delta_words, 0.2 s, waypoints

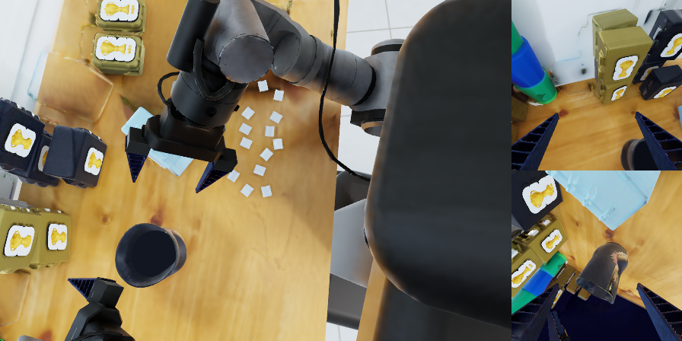R -142 716 97, -44 74 -50, 89 45 -11, 103. L -279 644 -103, -75 57 34, 40 -2 92, 103. Camera 873, 0 99 16, 100 0 0

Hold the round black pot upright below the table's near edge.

R right 4 down 5 near 20 tipnear 6 cw 5 tipright 5
